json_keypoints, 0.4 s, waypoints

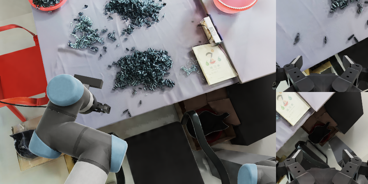R 320 -391 302, -3 -1 -100, -66 -75 2, 85. L 466 239 146, 0 0 -100, -45 -89 0, 85. Camera 316 99 834, 23 -6 -97, -26 -96 0
{"right": {"points": [323.3, -389.8, 421.5, 355.0, -351.7, 300.2, 285.3, -430.2, 302.8]}, "left": {"points": [465.6, 238.2, 266.0, 441.9, 191.9, 145.8, 489.4, 285.5, 146.3]}}

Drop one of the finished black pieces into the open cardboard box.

{"right": {"points": [323.3, -389.8, 421.4, 354.9, -351.7, 300.1, 285.3, -430.1, 302.7]}, "left": {"points": [470.7, 222.6, 246.0, 448.0, 176.0, 125.7, 493.5, 270.6, 126.3]}}
